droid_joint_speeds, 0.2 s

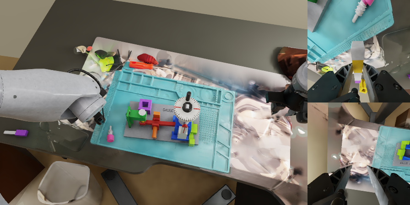R joints 44 -62 -77 -92 -20 -47 14, 437 -269 169, 2 0 -100, -6 100 0, 36. L joints -25 -43 65 -107 0 27 -37, 426 321 58, 35 24 -90, -79 60 -15, 20. Camera 83 40 790, 47 7 -88, 16 -99 0

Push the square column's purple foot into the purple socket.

[0.00, 0.00, 0.00, 0.00, 0.00, 0.00, 0.00, 0.54, 0.04, 0.17, -0.38, 0.15, -0.47, 0.08, 0.07, 1.00]
